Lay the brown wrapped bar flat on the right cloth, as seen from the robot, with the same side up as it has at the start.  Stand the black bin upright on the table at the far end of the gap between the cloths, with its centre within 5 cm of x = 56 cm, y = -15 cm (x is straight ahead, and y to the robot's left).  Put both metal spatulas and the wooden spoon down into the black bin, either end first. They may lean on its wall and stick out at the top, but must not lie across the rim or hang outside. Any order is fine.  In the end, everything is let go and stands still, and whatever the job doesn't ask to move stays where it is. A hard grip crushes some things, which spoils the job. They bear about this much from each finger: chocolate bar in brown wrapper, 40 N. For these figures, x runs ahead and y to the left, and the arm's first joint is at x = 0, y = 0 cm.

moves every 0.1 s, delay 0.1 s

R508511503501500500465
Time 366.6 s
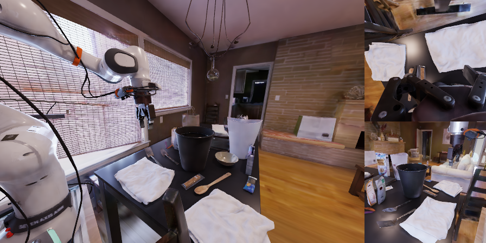C513 R459541378511599488433516572089e365461304

R517521505502500500465
R525532508503500500468
R531540508503500500478
R534544507503500500489
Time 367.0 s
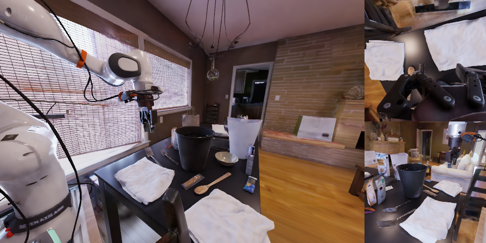C513 R463546381511599490433514573060e368460306

R526533504
R526532503502499500500
R528532504502498499500
R532536505503498499500
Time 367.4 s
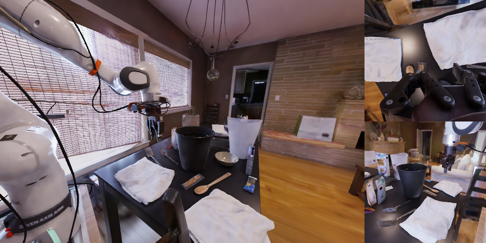C513 R470556383509599493434512574054e376457313

R525529502502498499500
R526532502502498499500
R528533504502498499500
R532536505503498499500
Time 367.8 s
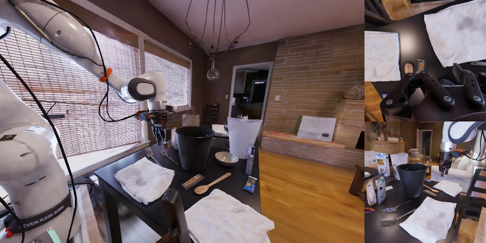C513 R477565385510599496434510574054e384455318

R526528503
R527530504502498500500
R530530507503498499500
R534534509504499499500
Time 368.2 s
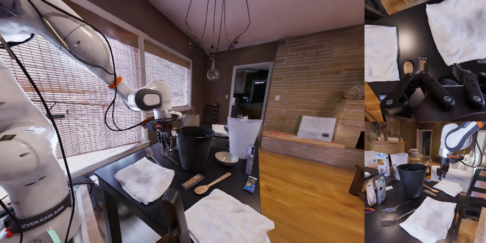C513 R483575387510599498434508574054e392454325

R527527507503499500500
R528529507503499501500
R530531509503499500500
R534535510504499500500
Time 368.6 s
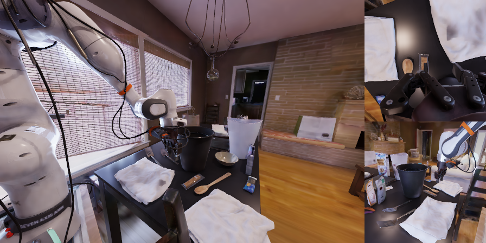C513 R490584389510599501434506574054e402455331

R528528507503499500500
R529530507503499500500
R532531508503499500500
R533533509504499500500
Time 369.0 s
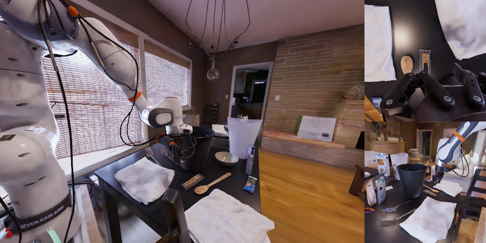C513 R497592391510599503434504575054e411457338

R529528507503499499500
R526527506
R523523506502499499500
R521519506
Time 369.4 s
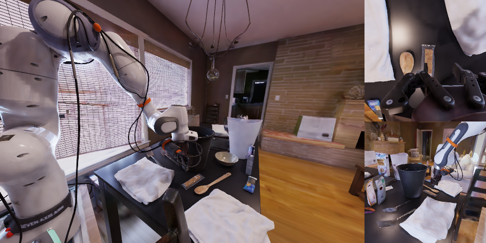C513 R504602394510599506434502575054e420462345

R519516505503498500500
R516514505503498500500
R514511504
R512510504
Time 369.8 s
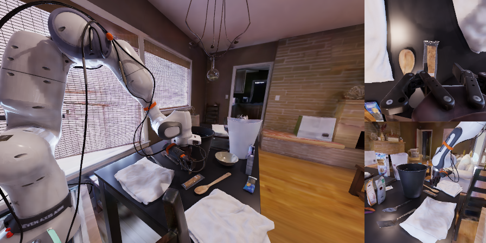C513 R508606394509599507434501575054e425464348

R511509504
R511508504
R510508503
R509506502
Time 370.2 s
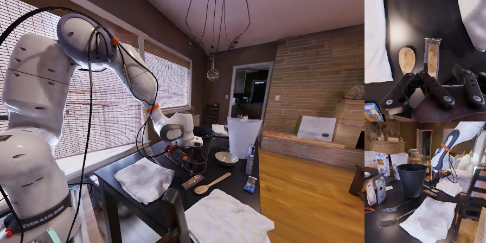C513 R510608395509599507433501575054e428466349

R507504502
R505502502
R504501501
R504500501
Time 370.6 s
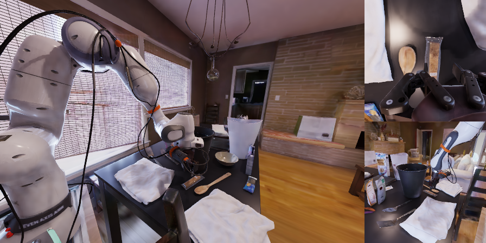C513 R511609396509599507433501574054e429467350

R504500501
R503500500
hold
hold
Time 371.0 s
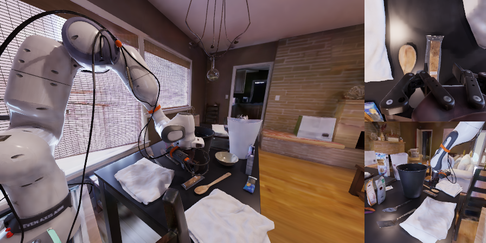C513 R512609396510599508433500574054e429467350

hold
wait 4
R504512503
R508523505
R510532507
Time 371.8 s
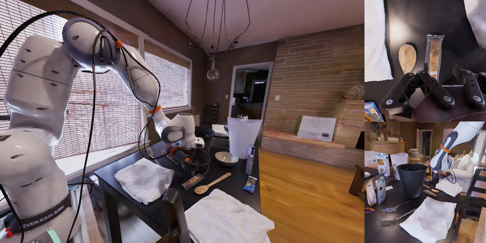C513 R512611396510599509433500574054e431469351

R511535507
R510532506
R510526506
R508520505
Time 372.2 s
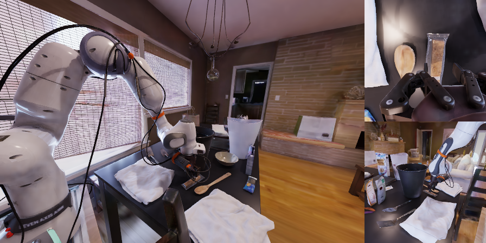C513 R514619398510599509433500574054e436473354

R507515504501500499500
R506512504
R504508503
R502507502
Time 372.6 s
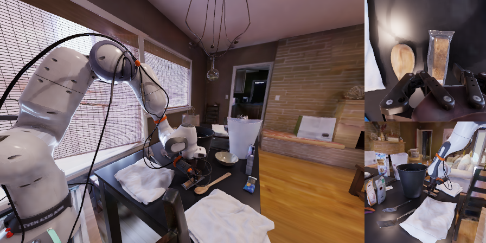C513 R516624399510599509433500574054e439477356

R502507501
R501506501
R501506500
R500505500
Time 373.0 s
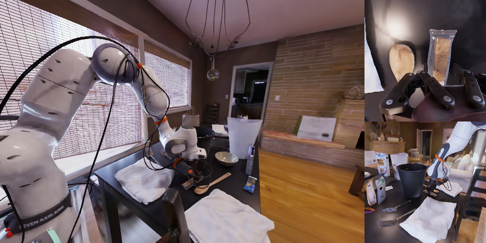C513 R516626399511599509433500574054e441478356

R500504500
R500503501
hold
hold
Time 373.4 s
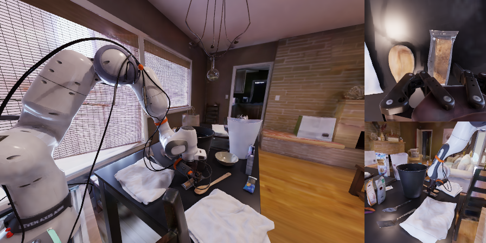C513 R516627399511599509433500574054e441479357

hold
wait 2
R500500500500500500460
R500500500500500500460
R500500500500500500460
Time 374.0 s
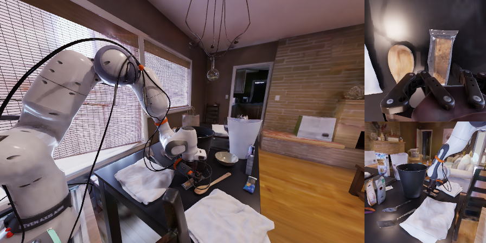C513 R516628399511599509433500574046e441479357

R500500500500500500460
R500500500500500500469
R499500500500500501471
R499500500500500501471
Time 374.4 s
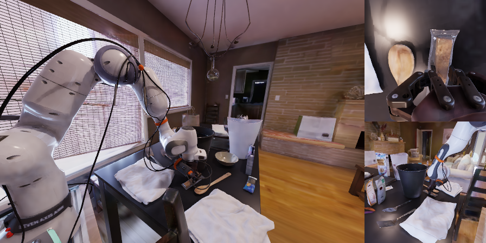C513 R517627399511599510433500574029e442479357

R499500500500500501471
hold
hold
hold
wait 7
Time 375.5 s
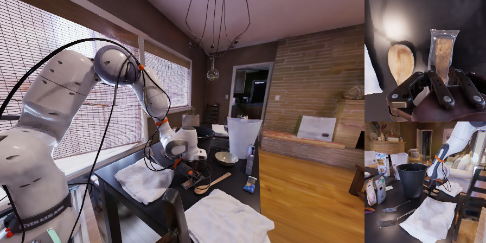C513 R517627399510599510433500574029e442479357

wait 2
R501489492
R502478485
R507462471
R511448460
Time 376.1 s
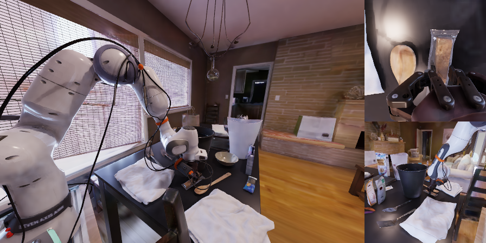C513 R517626398509599509433499574029e441478355

R514450454
R514458451
R513469453
R514481455
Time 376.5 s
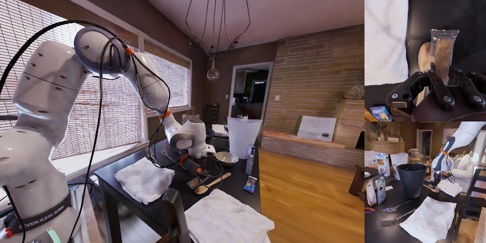C513 R524615386509599510433499574029e439473348

R516489457
R519493458
R524493459
R527494459
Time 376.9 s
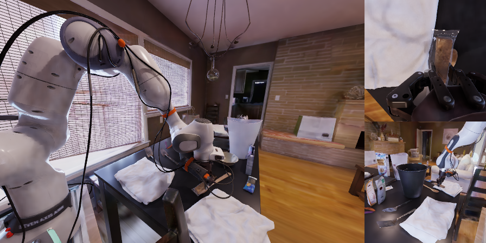C513 R530612373509599510433499574029e439472342

R530496460
R531498461
R532500461
R532501461
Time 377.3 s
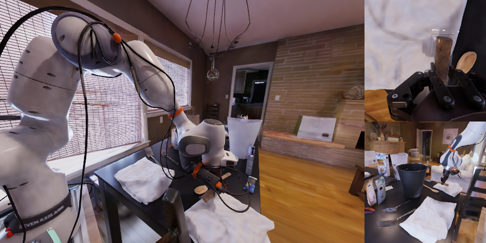C513 R537611360509599510433499574029e442473338

R524501473
R521507477
R518511482
R517514483
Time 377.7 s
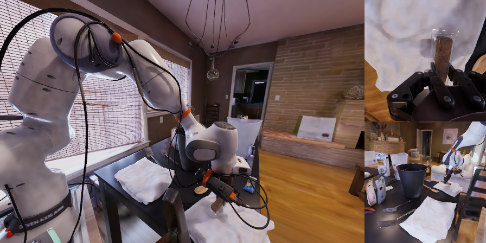C513 R544612351509599510433499574029e446476335

R516514484
R512514488
R509513493
R507511497
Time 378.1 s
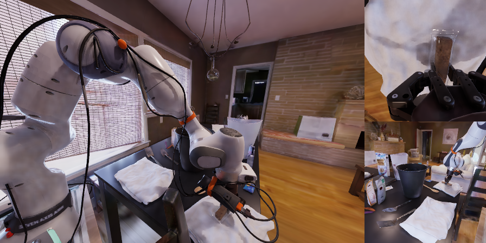C513 R547616347508599510433498574029e449479334

R506510499
R507509499
R507509499499500497490
R507509498499500497490
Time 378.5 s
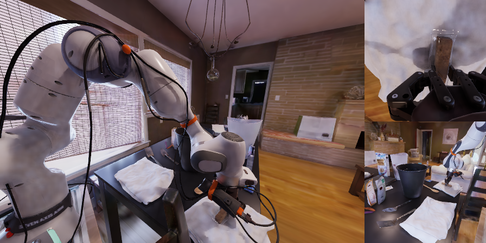C513 R546620347507599510432497574029e451481334

R508507498499501496490
R508504498499501496490
R508501499500501496490
R508499499500501496490
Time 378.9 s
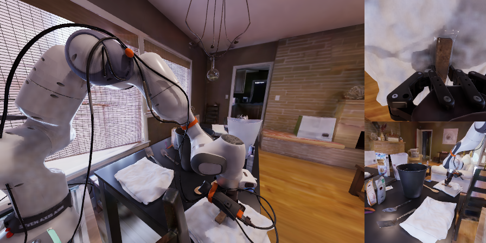C513 R546622347507599510432497574029e452482334

R508499499499501496490
R508499498499501496490
R505500498499500497490
R503501499
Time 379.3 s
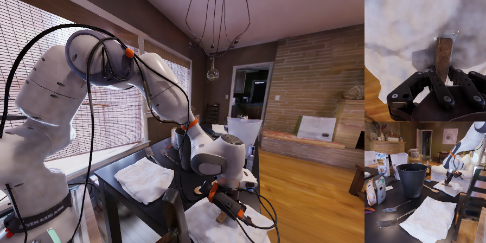C513 R548621347509599510433499574029e452482334

hold
hold
hold
hold
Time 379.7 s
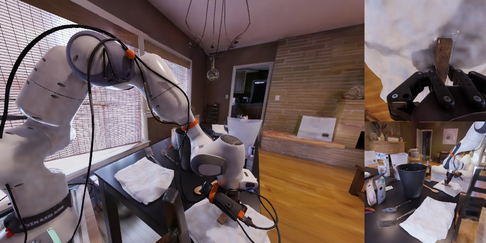C513 R549622347510599510433500574029e453483334

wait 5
R498499499500500500518
R499499499500500500517
R499499499500500500518
R499499499500500500511
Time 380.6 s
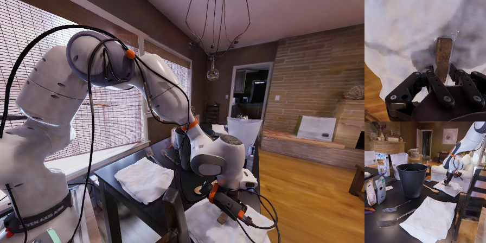C513 R549622347510599510432500574040e453483334

hold
hold
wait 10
R499487500
R499475500
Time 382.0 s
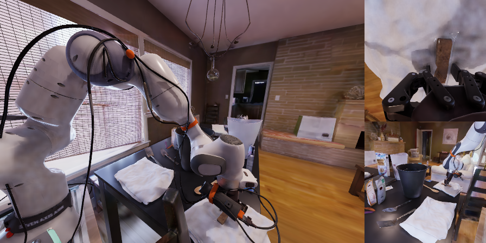C513 R549621347510599509432500574046e452481334

R497464514502501498500
R494458527505503496500
R490470542507504494500
R488484551509506493500
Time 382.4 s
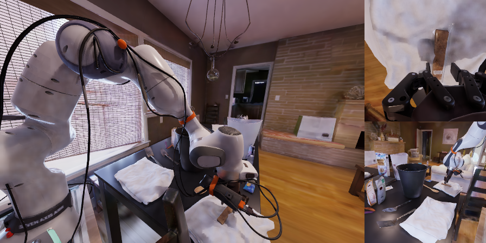C513 R550611351516598512432502573046e448478334

R488498550508506493500
R489506549508507492500
R491508548509507492500
R492507545509507492500
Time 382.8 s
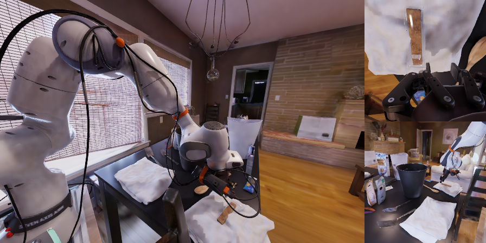C513 R546610366525595519435502576046e445475336

R493507546509506492500
R495508543509506492500
R496509540508505493500
R499510528506504495500
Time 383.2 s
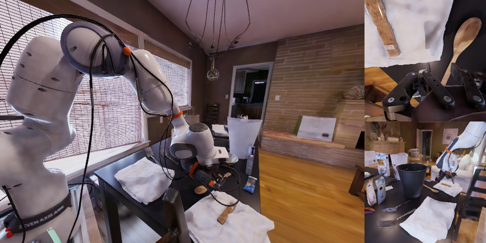C513 R543610378534591524438502579046e445475337

R500509524506503496500
R501508521505503496500
R501508520505503497500
R501508518505503498500
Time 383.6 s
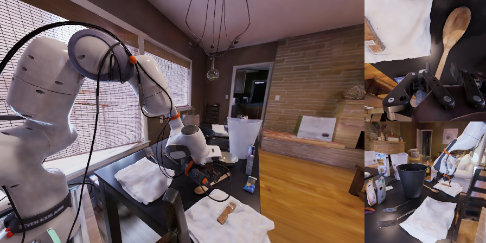C513 R542610385540588527440502580046e447477336

R501508517505503498500
R502508514504503499500
R503508512504503499500
R503508512504503499500
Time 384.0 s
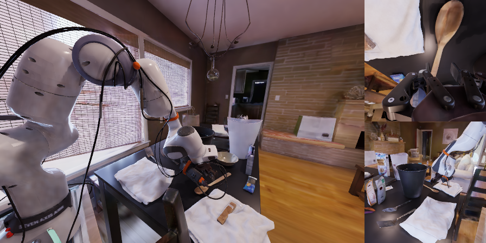C513 R541611390543586529440502580046e449479335

R502507512504503499500
R502508511503503500500
R503508508503503501500
R504507505502503501500
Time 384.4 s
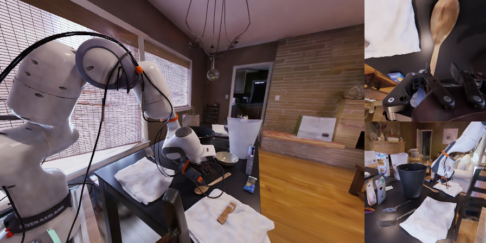C513 R540611392545584531441502580046e450480335

R504506504502503501500
R504506504502503501500
R504507504502503501500
R504506504502502501500
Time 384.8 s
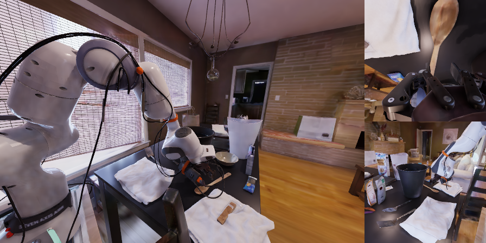C513 R540612392545584530442502581046e451480335

R505504505
R506502504
R505500502
R503500501
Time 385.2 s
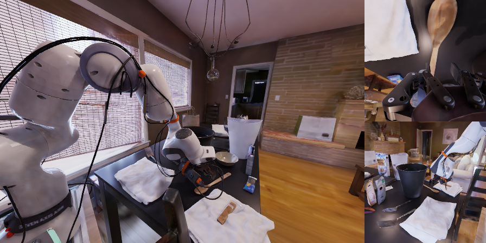C513 R541613393545584531443500582046e452482335

hold
hold
hold
hold
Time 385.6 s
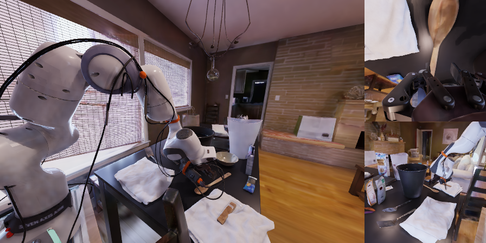C513 R542613394545584531443500582046e452482335

R504507502501500499500
R508515505
R511523506
R511526506501500498500
R511525505
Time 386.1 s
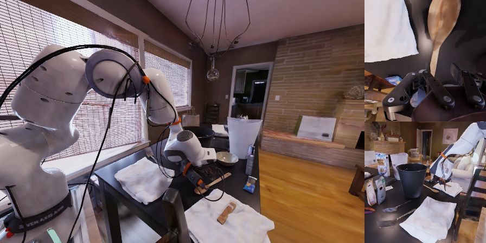C513 R543617394545583532443500582046e455486335

R509521505
R508517505
R508513505501499498500
R507509504
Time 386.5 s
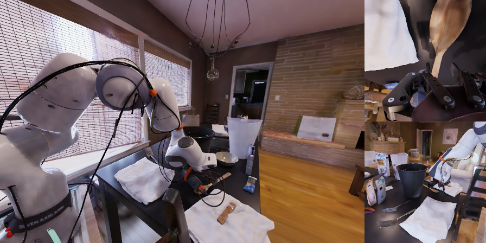C513 R544623395546583532444500583046e459491335

R505507503
R503507503
R503506502
R502505502
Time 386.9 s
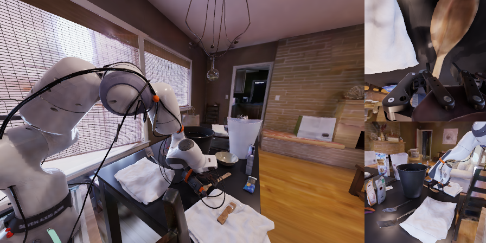C513 R545625396546583532444500583046e461494335

R502504501
R502503501
R502502501
R502501501
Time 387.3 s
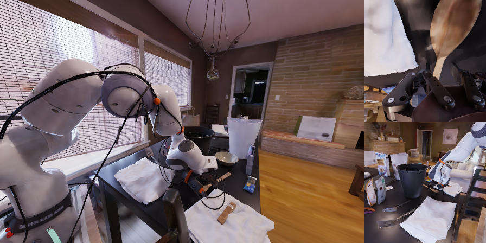C513 R545626396546583532444500583046e461495335

R502501501
hold
hold
hold
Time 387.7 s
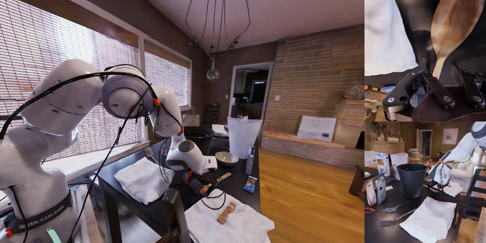C513 R546626396547582532443500582046e462496334

R500500500501501500460
R500499500501501500460
R499499501501501500460
R498500501501501501467
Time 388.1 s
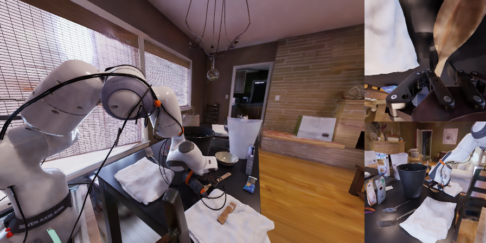C513 R546627396547582533442501582028e462496334

R498500501501501501477
R498500500500501501480
R498500500500500500480
R499500499500500500480
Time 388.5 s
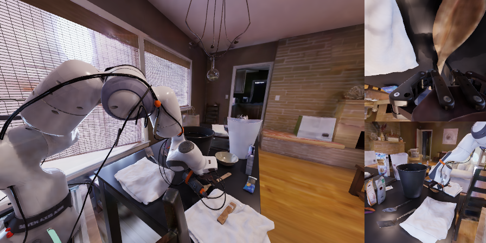C513 R546626396547582533443500582020e462496334

R499500499
R499500499
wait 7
R499486500
R499471500
R499447500499497500490
R497426499499494501490
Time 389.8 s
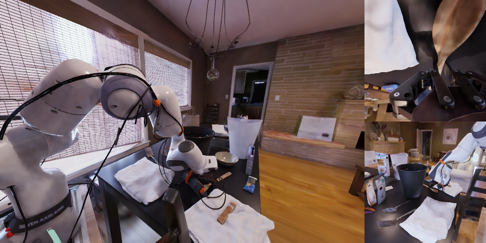C513 R547623396548581533443500582020e460492333

R494413499499491502490
R491407497499489503490
R489431495499491503490
R487434493498490503490
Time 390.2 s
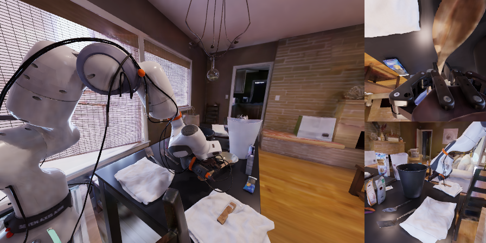C513 R549602398547580537437500578020e451481332

R486434495498489503490
R488426497498487502490
R490417497498486501490
R490412498496484501490
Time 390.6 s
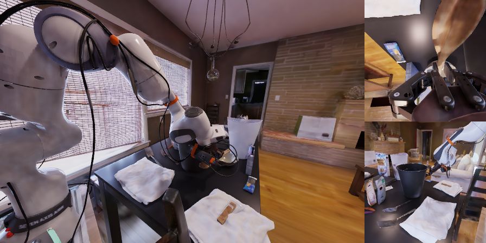C513 R548581397541581542430499571020e438469328

R490411501496483501490
R488411511495480501490
R486411520494477501490
R482420529493474501490
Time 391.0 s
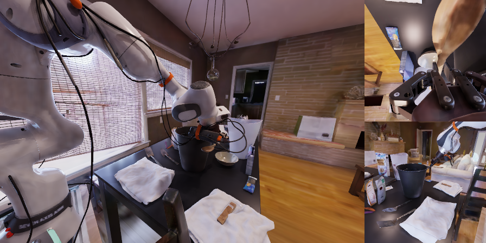C513 R546561397534583544421500561020e426462328

R481428534492472501490
R480441537490471501490
R480450539490470501490
R480459543490470501490
